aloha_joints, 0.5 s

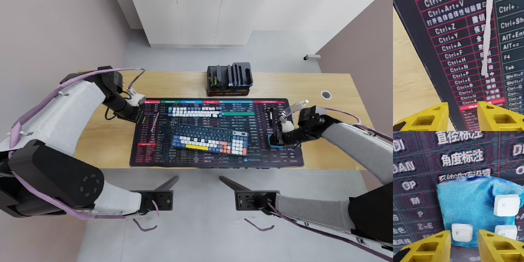R joints -24 102 61 -50 0 -17, 268 -367 30, -2 1 -100, -11 -99 -1, 24. L joints 10 113 92 -69 0 24, 364 318 100, -1 0 -100, -24 -97 0, 26. Camera 168 42 587, 27 -1 -96, 0 -100 1
[0.176, 1.970, 1.601, -1.211, -0.005, 0.425, 0.27, -0.416, 1.786, 1.058, -0.866, -0.004, -0.300, 0.25]

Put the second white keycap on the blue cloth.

[0.176, 1.970, 1.601, -1.211, -0.005, 0.425, 0.27, -0.271, 1.676, 1.100, -1.017, -0.010, -0.156, 0.31]
